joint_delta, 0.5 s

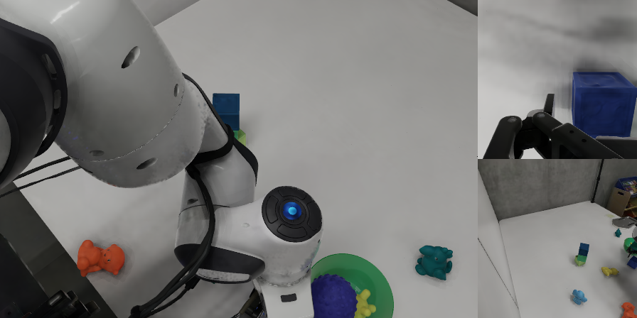R joints 6 41 -15 -129 44 164 33, 472 -129 45, -1 2 -100, 98 17 -1, 88. Camera 283 -246 831, 38 38 -84, 71 -70 0

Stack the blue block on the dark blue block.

R492521508514506519493500
